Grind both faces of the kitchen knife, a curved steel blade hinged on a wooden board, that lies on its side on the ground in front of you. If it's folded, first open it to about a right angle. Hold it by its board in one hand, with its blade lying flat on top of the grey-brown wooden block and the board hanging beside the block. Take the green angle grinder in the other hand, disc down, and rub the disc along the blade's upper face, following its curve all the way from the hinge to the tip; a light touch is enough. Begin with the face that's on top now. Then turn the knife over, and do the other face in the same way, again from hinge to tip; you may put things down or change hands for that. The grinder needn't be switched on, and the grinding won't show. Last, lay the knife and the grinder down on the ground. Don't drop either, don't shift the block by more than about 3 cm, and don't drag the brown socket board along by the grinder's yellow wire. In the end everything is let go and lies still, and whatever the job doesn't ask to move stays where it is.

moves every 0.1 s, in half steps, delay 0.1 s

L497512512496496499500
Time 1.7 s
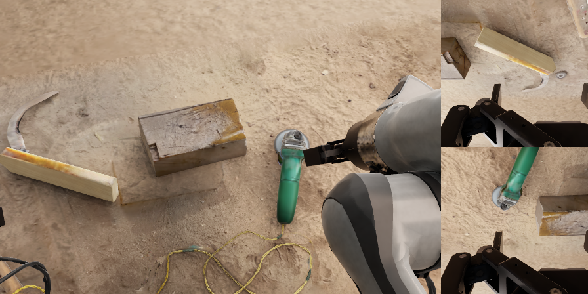C558 R548646333490589545402500479087e564601184 L399644301490587549402500478087e444602157

L494522525495490497500
L488536544491484496500
L485542554489480493500
L489530537491486496500
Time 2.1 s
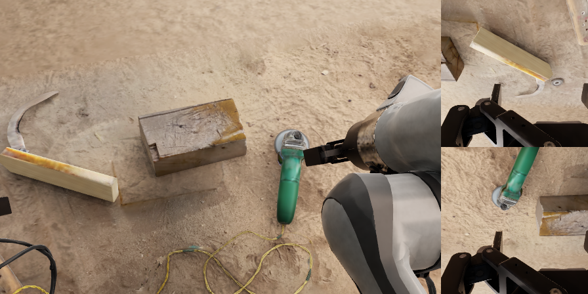C558 R548646333490589545402500479087e564601184 L397650307488589543405502470087e443595164

L491528537493486496500
L489534539491482494500
L485548554487480493500
L491530541493488496500
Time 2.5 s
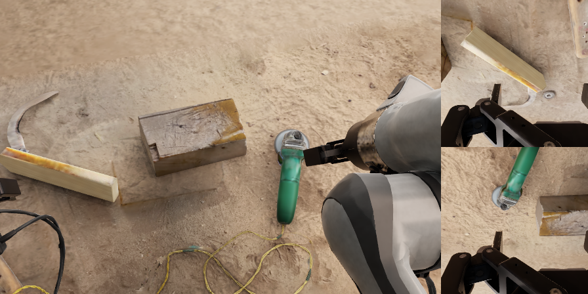C558 R548646333490589545402500479087e564601184 L395658315487593536409503459087e442585178

L492522535493488496493
L490530533491482494493
L485550554485480492495
L492532543493488496500
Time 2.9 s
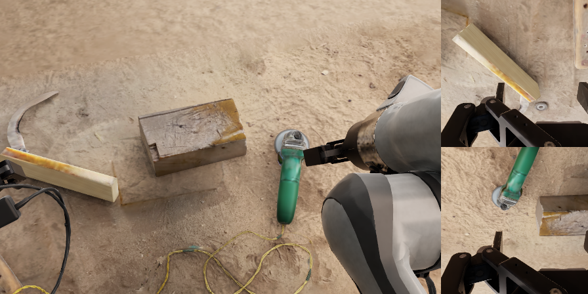C558 R548646333490589545402500479087e564601184 L393665323488595528415504448080e439578193

L492524535493488496500
L490528533491482496500
L485550554485478494500
L490532543493488496500
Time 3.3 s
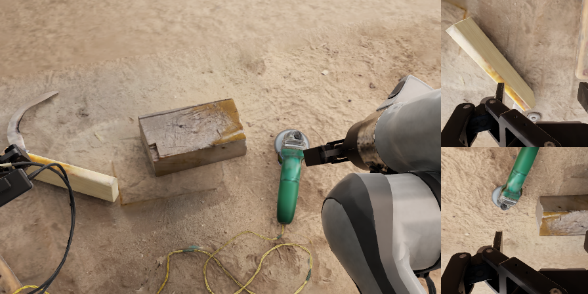C558 R548646333490589545402500479087e564601184 L391670329488597521420503440081e436575206

L490524533493488496500
L490528533491482494500
L487550555485480492500
L490534543493488496500
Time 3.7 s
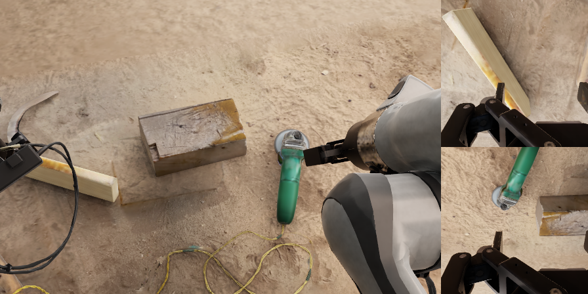C558 R548646333490589545402500479087e564601184 L389679339491599512429502429081e430574223

L488522532492488498493
L490526533491482496493
L487550555485480492495
L490536543491488496500
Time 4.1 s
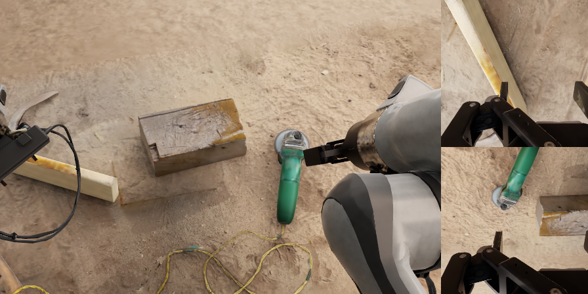C558 R548646333490589545402500479087e564601184 L387687347493600504438499422074e425577236

L490522533493488496500
L492524533491482496500
L488550553485480492500
L491538541491488496500
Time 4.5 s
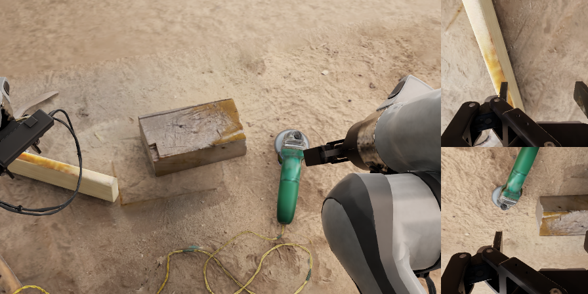C558 R548646333490589545402500479087e564601184 L385692354496600498446496416074e420581248

L492522535493488496500
L492522535491482494500
L488544551487482493500
L491540541491488496500
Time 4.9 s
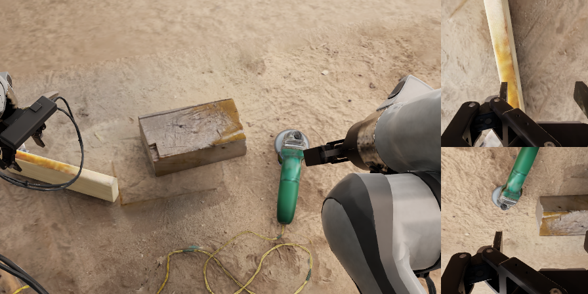C558 R548646333490589545402500479087e564601184 L383699362500600491456492411074e416588260

L496518528493490496493
L497506520495490497493
L492522525493490496495
L497526524495492497500
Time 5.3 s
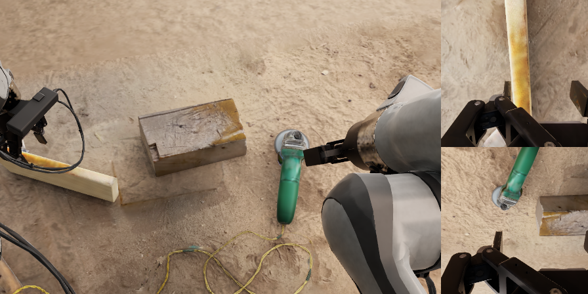C558 R548646333490589545402500479087e564601184 L381706369505599485464488407067e412598271

L498512518497494497500
L497504512497496497500
L498508510497496497500
L499512512496496499500
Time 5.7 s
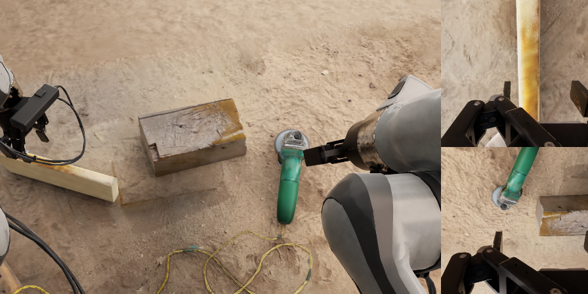C558 R548646333490589545402500479087e564601184 L380709373507598483467486406068e410603276

L499510512498496500500
L499508512498496500500
L499504506
hold
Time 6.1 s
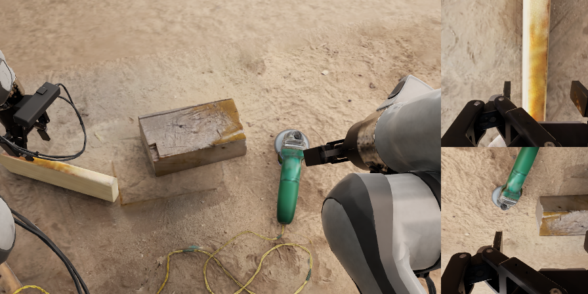C558 R548646333490589545402500479087e564601184 L380711375508598482470485406068e409606278

hold
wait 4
L501522496
L502542490
L505564489500498500500
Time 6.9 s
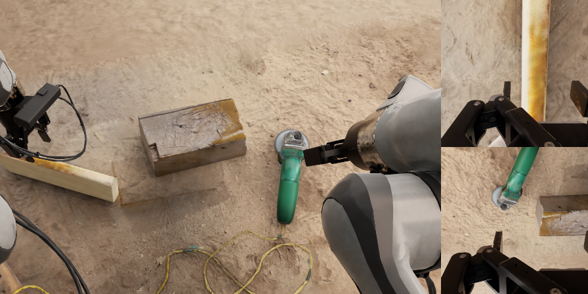C558 R548646333490589545402500479087e564601184 L380713374508598481470485406068e409607279

L505570489
L504562491
L504554493
L503538495
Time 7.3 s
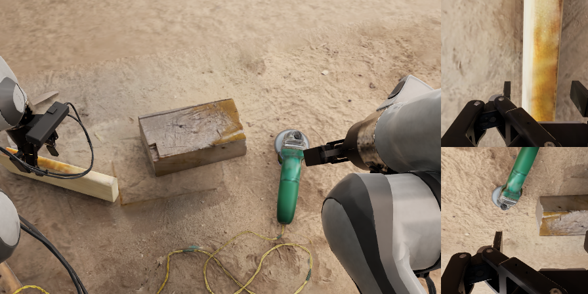C558 R548646333490589545402500479087e564601184 L381727371509598481471484406068e409610280

L501528496
L500516498500500500460
L500510500500500500460
L500506502500500500460
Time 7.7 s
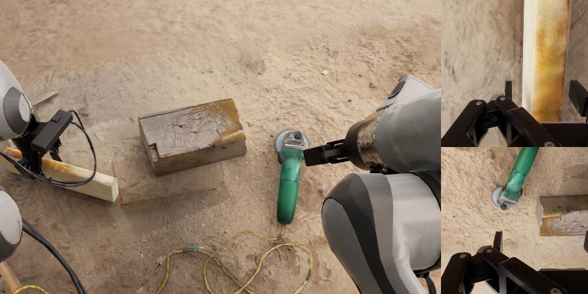C558 R548646333490589545402500479087e564601184 L381732370509598481471484406060e409611281

L499504504500500500460
L499502504500500500460
L501500504500500500462
L500502500500500500469
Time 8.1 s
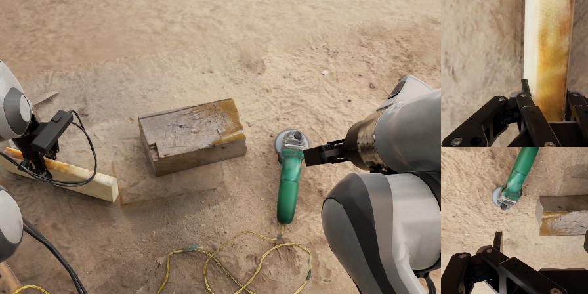C558 R548646333490589545402500479087e564601184 L381732370509598481471484406031e409611282

L500502500500500500469
L500478500500500500469
L500454500
L500426502
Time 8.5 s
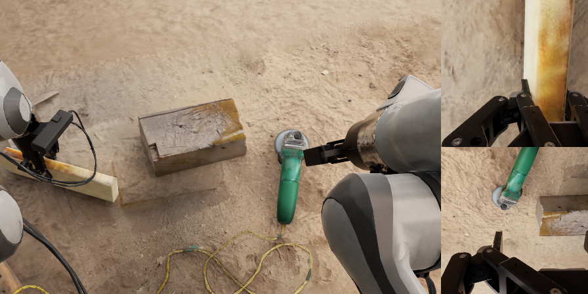C558 R548646333490589545402500479087e564601184 L381731370509598480471484406031e409610281

L500414502
L500426500
L500430500
L500426502
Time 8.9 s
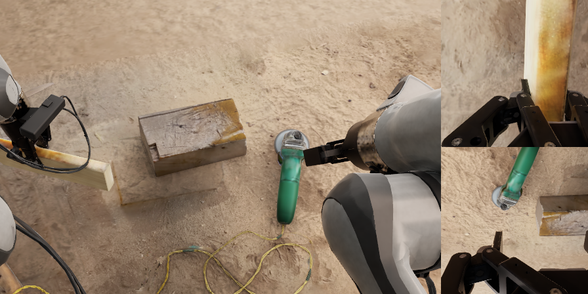C558 R548646333490589545402500479087e564601184 L381716370509598480471484406031e410605277

L500420500
L513424497500508498490
L526430494499514496490
L530436495497514495490
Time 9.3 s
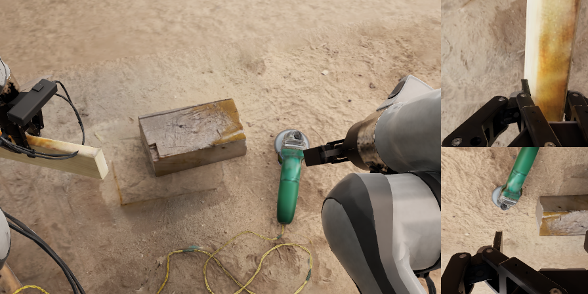C558 R548646333490589545402500479087e564601184 L382704370509598480469484406031e412601274

L541448491496522493490
L552462487496532491490
R500516510498504500500 L565476484496534491490
R499534520498506500500 L563478484496534491490
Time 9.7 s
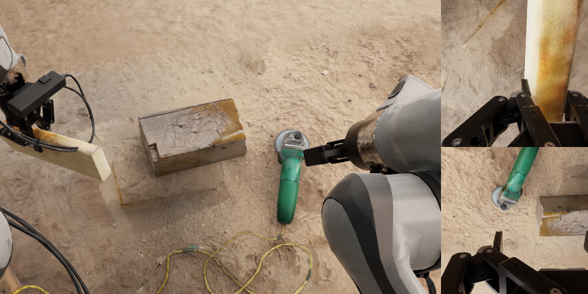C558 R548646333490589545402500479087e564600185 L393694368511596475450483415031e414598272

R500552537498510500500 L551482483496530491490
R500558543498512500500 L544484488496526493490
R500552537498510500500 L535486492497522495490
R500550537498510500500 L535484492497520495490
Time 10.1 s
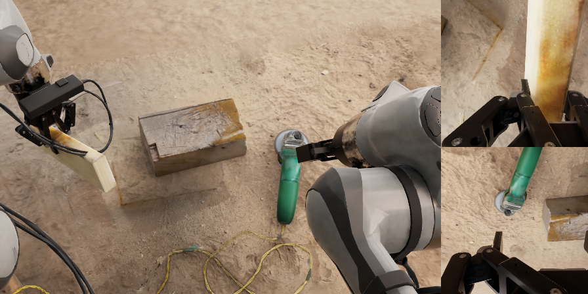C558 R548657339493590543401499486087e562593192 L405692365511594469432484428031e417596271

R500554537496512501500 L535482492497520493490
R498562543496512501500 L538482488497522493490
R499538533498508500500 L524486493499514498490
R500534529500508500500 L524488493499514498490
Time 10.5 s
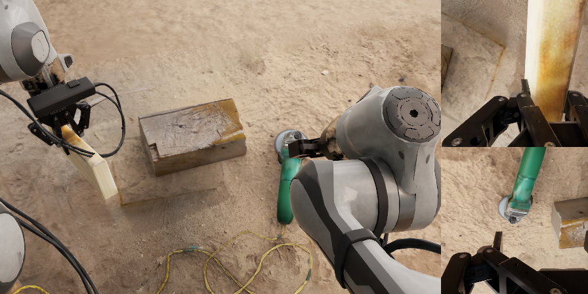C558 R548667345496591541400499493087e559585203 L412690363511593466422486438031e419596271

R499542531498510500500 L528486492499518496490
R498566543496512501500 L542484489497522493490
R498544534498508500500 L526486494499514498490
R500534529498506500500 L520488492499514496490
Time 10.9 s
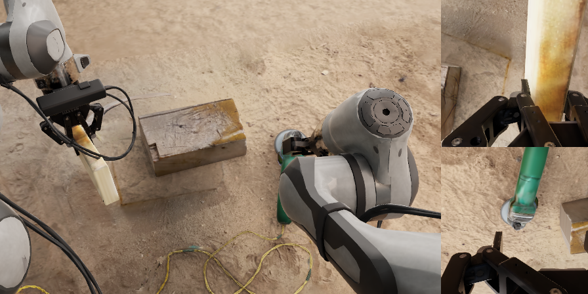C558 R547678353498592539400498500087e556578217 L419689361509592462414488450031e421596271

R500542529498510500500 L526488494497520495490
R500566543496512499500 L542484489496522493490
R500544537498508500500 L528486494499514498490
R500534529498508500500 L519486496499514496490
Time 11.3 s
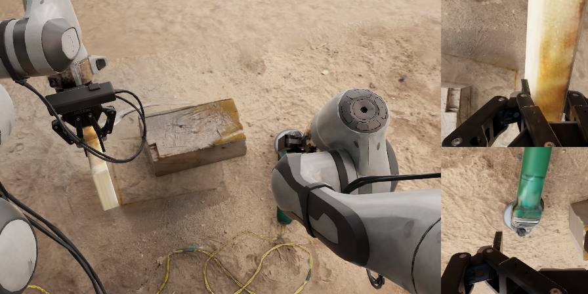C558 R547687358501593537400498506087e553575230 L425688359508591459409490461031e423596272

R500540529498510500500 L525486491497520493490
R497562538496510499500 L540484489497520493490
R498544536498506501500 L528488496499514498490
R500526525498506500500 L515490495499512498490
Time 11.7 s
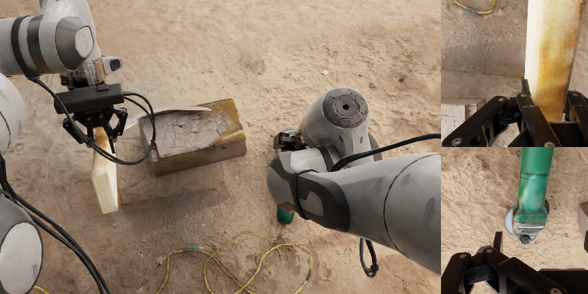C558 R547698365503594535401498513087e552574246 L432686358506590457404494473031e424595272

R500520516500506500500 L513488495499512498490
R498532518498506500500 L519488496500510498490
R499528520 L515488497500508498490
R498518516498504500500 L509490498499506498490
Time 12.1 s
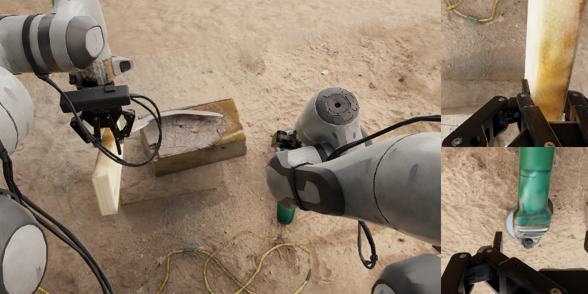C558 R547703369504594534401498517087e552575255 L436686357504589455402495480031e426596272

R499512512 L507490497499506498490
R500512510 L508490500500506498490
R500512510500502500500 L508490500500506498490
R500514510 L507490497
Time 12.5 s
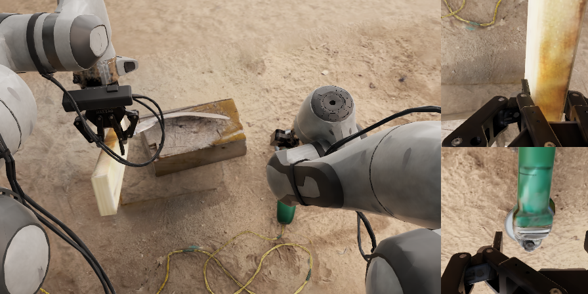C558 R547705371505594533402498519087e552576259 L438685357504589455401497484031e426596272

R500514510500504500500 L507490497500504500490
R500508508 L504492499
R499502506 L500492498
L498492500
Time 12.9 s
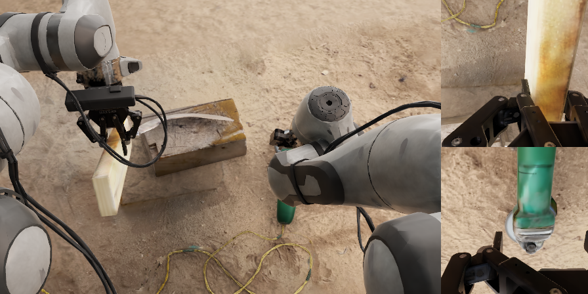C558 R547707372505594532402498521087e553576262 L439685356503589454401497486031e427596272

L498492500
L498492500
L498492500
L498492500
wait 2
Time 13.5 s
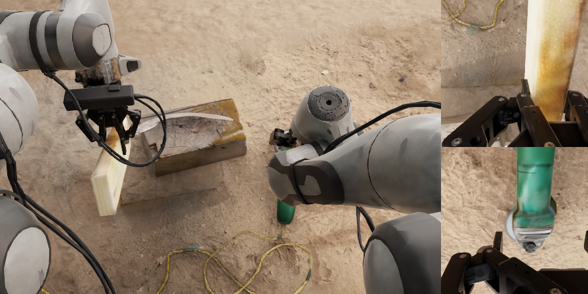C558 R547707372505594532402498521087e553576263 L439684356503589455401497487031e426595272

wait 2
R500522500 L500514498506500499490
R500544500 L503528497513502499490
R500566500 L504540493516500500490
R501570502500502498500 L505538489516500500490
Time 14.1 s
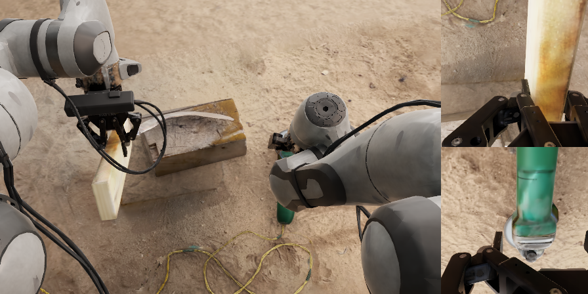C558 R547712372505595532402498521087e553577266 L439687356503591458401498487031e426594270

R501568502 L504536493516500500490
R499568504 L504536493518500500490
R501558504 L504536493516500500490
R503550503 L504536493516500500490
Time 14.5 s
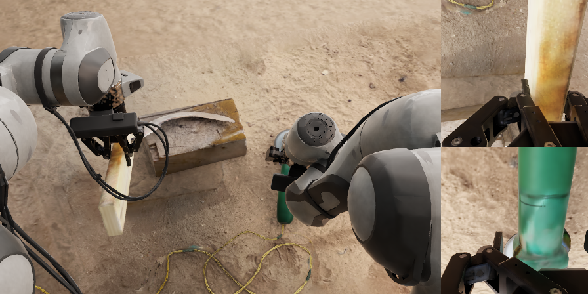C558 R547728372506595532402499522087e554583281 L439695355502595470401499487031e427588263

R501530502 L502536492516500500490
R501520502 L503536495518498500490
R501510502 L504536493518500500490
R501508502500502498500 L503536495518500500490
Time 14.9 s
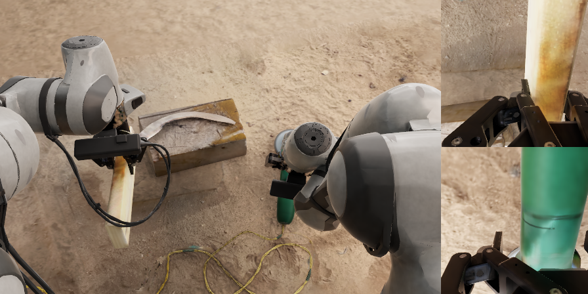C558 R547735372506595532402499522087e552587287 L440703354502598481401500488031e428585258

R500502502500502500460 L501532494515500499490
R500496502500500500460 L501530496513500499490
R502496499500500500460 L500524498508500500490
R502496499500500498460 L500520498
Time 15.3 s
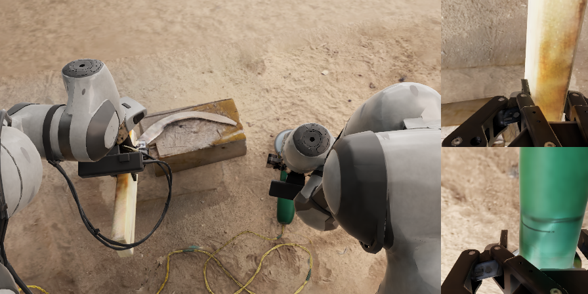C558 R547736372506595532403499522077e551588288 L440708353502599490401501488031e429584255

R502498499500502498460 L500514498
R505500497500502498460 L500514500
R505474497500502500460 L500516500
R505448497500500500460 L500514502
